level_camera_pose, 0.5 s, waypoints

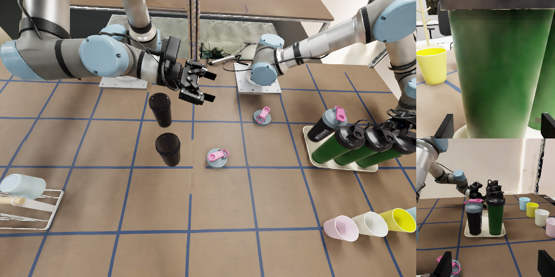R 49 387 403, 96 26 -6, -7 1 -100, 88. L 766 635 324, -67 26 -70, -72 -1 69, 88. Camera 709, 5 86 50, 100 -6 0
R512597351596526494493501400088 L692659331433526430428499569088

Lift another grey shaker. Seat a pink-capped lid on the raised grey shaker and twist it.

R512597351596526493493500400088 L702624341444559441427499569088
